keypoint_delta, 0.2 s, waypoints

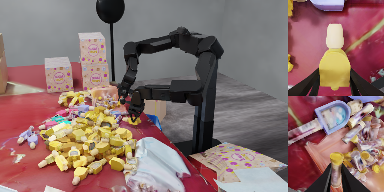R -155 707 1855, -39 92 3, -92 -39 8, 16. L -52 730 1613, -15 99 6, 34 -1 94, 48. Camera 787, 0 34 94, 100 0 0

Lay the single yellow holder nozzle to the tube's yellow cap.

R500500500493497501507503499 L502491492491500488499498508
